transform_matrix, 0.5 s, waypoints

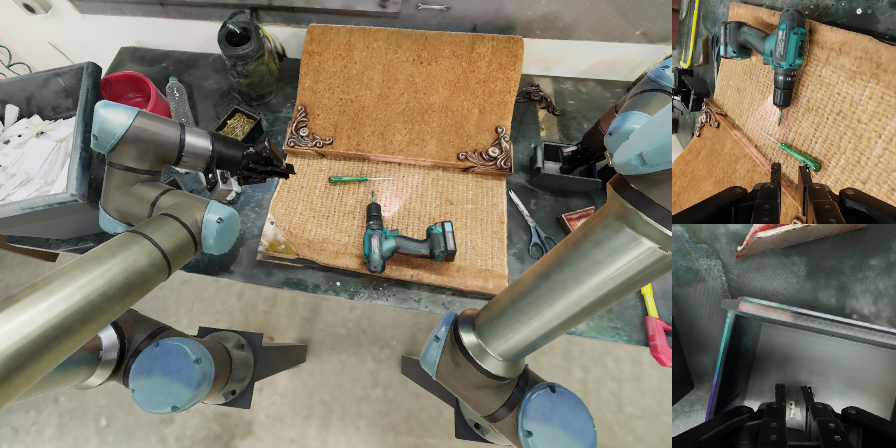R 601 -554 17, -2 1 -100, -10 100 1, 14. L 411 178 222, 25 -66 -71, -25 66 -71, 16. Camera 85 3 767, 36 9 -93, 11 -99 -6
right matrix: -0.995 -0.099 -0.018 0.601 -0.099 0.995 0.006 -0.554 0.018 0.008 -1.000 0.017; gripper: 0.014
left matrix: -0.936 -0.251 0.246 0.411 -0.351 0.661 -0.663 0.178 0.004 -0.707 -0.707 0.222; gripper: 0.016

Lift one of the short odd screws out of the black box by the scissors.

right matrix: -0.996 -0.091 -0.020 0.601 -0.091 0.996 0.007 -0.554 0.019 0.009 -1.000 0.017; gripper: 0.015
left matrix: -0.939 -0.240 0.248 0.411 -0.345 0.669 -0.658 0.178 -0.008 -0.703 -0.711 0.223; gripper: 0.017
